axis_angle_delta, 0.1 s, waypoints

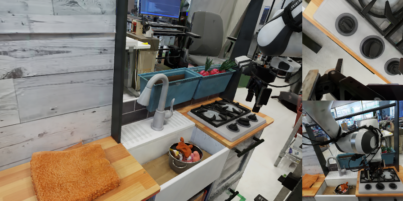R 600 -346 213, 1 -1 -100, 69 -72 1, 90. Camera 314 394 519, 69 -57 -44, -58 -80 13

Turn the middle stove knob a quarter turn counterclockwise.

position: 0.8 -1.2 -0.8; rotation: 0.68 0.63 0.38 0.9
